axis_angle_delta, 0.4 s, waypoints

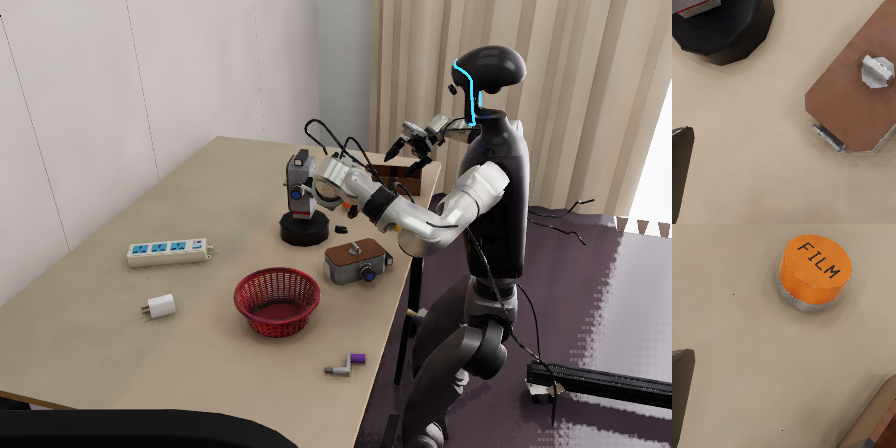R 270 -237 107, 54 63 -55, 82 -56 17, 82. L 284 190 205, 25 -64 -73, -95 0 -33, 82. Camera -97 1120 756, 32 -80 -51, -93 -37 0

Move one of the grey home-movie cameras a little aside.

left position: -0.6 -3.3 -2.5; rotation: 0.79 0.07 -0.61 29.0
